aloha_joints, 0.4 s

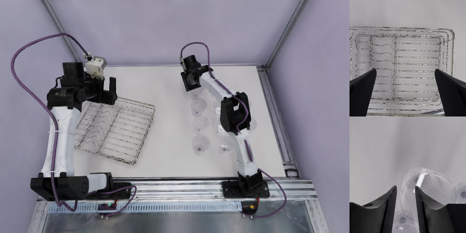R joints 25 136 121 -42 6 2, 521 -81 85, 55 14 -83, 33 -94 6, 30. L joints 2 72 87 -58 12 12, 317 284 309, 72 -19 -66, -26 -97 -1, 89. Camera -177 5 960, 51 0 -86, -1 -100 -1
[0.028, 1.262, 1.518, -1.005, 0.210, 0.209, 0.99, 0.429, 2.370, 2.115, -0.735, 0.109, 0.039, 0.33]

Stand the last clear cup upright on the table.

[0.028, 1.262, 1.518, -1.005, 0.210, 0.209, 1.00, 0.422, 2.165, 2.071, -0.733, 0.099, 0.037, 0.34]
